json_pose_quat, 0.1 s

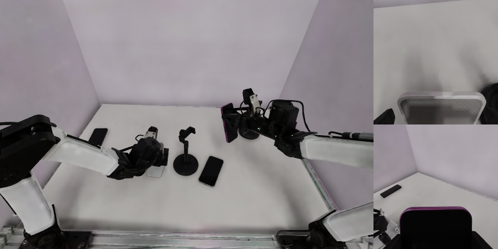R 368 -161 261, 69 70 -15, 69 -71 -14, 71. L 330 132 92, 85 -14 -51, -16 -99 0, 93. Camera -171 3 672, 75 0 -66, 1 -100 2
{"right": {"position": [0.368, -0.161, 0.261], "rotation": [0.292, -0.718, -0.243, -0.583], "gripper": 0.071}, "left": {"position": [0.330, 0.132, 0.092], "rotation": [0.041, 0.867, -0.072, 0.492], "gripper": 0.093}}

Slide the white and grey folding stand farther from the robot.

{"right": {"position": [0.367, -0.161, 0.261], "rotation": [0.293, -0.718, -0.244, -0.582], "gripper": 0.029}, "left": {"position": [0.332, 0.128, 0.093], "rotation": [0.042, 0.864, -0.075, 0.496], "gripper": 0.094}}
